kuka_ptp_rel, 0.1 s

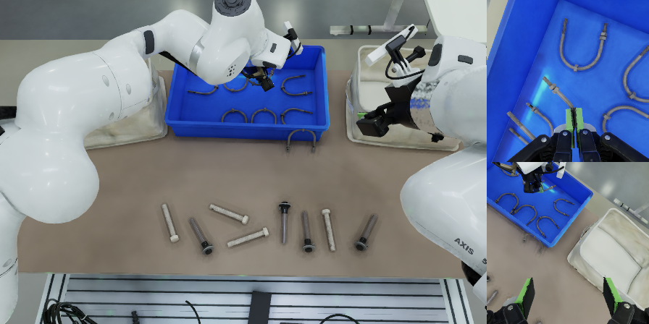R joints 14 -42 8 -151 -3 148 -12, 445 -233 291, 64 16 -75, 53 -80 28, 86. L joints -13 42 -25 -77 21 135 24, 691 -24 71, 28 -21 -94, -89 -42 -18, 5. Camera -1 0 853, 49 3 -87, 2 -100 -2

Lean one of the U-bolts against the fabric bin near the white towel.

R: GRIP(86.8)
L: PTP_REL {A1 0.41, A2 -2.23, A3 -0.15, A4 -2.59, A5 1.30, A6 -0.16, A7 2.56}
L: GRIP(0.0)
